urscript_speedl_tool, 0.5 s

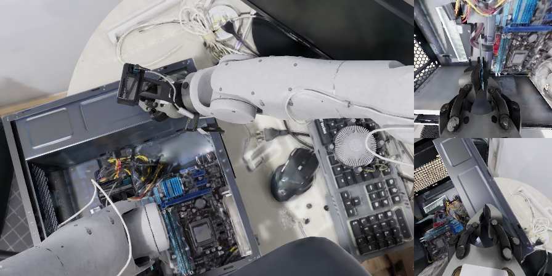R -128 1070 320, -73 67 12, 16 0 99, 0. L -126 1151 57, -5 100 2, 94 4 33, 1. Camera 1277, 0 97 22, 100 0 0

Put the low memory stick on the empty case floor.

speedl(in_tool([0.000, 0.000, 0.000, 0.00, 0.00, 0.00]), a=5) # right
rq_move(255) # right
speedl(in_tool([0.050, -0.135, 0.093, 0.11, 0.00, -0.13]), a=5) # left
rq_move(255) # left
